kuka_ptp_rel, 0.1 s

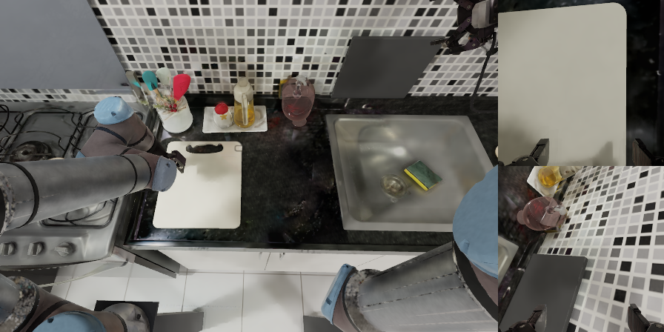R joints 55 -85 97 -131 -47 41, 674 -415 440, 68 34 -65, 58 29 76, 87. L joints 73 -74 128 -147 -99 -17, 466 285 51, 1 -16 -99, -1 99 -16, 88. Camera 72 1 806, 49 2 -87, 2 -100 -1

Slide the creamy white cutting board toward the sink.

R: GRIP(87.6)
